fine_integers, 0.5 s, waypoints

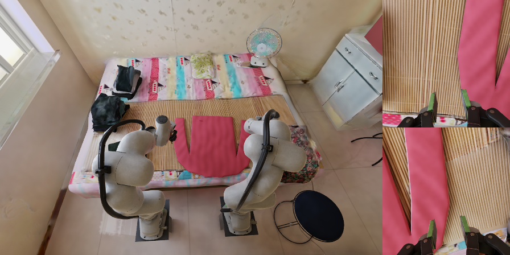R 455 -502 136, 8 -2 -100, -17 -99 1, 44. L 456 172 146, 10 2 -99, 21 -98 0, 43. Camera -178 7 1268, 56 -1 -83, -5 -100 -2
45537,-50246,13614,31149,-2598,1329,4363,45564,17243,14606,-31098,-3224,-1559,4263

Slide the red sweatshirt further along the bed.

46941,-51981,6763,31251,-2835,732,4348,47204,13357,6648,-31132,-3644,-932,4361
